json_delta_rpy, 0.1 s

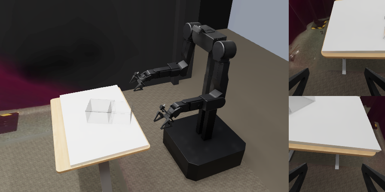R 606 -264 69, 84 -8 -53, -1 -99 14, 99. L 616 274 86, 86 10 -51, 4 -99 -13, 99. Base. Camera 1197 1447 1208, -31 -76 -56, -93 38 0

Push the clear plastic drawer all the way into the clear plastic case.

{"base": {"forward": 4.7, "left": -0.7, "turn_left": 0.0}}
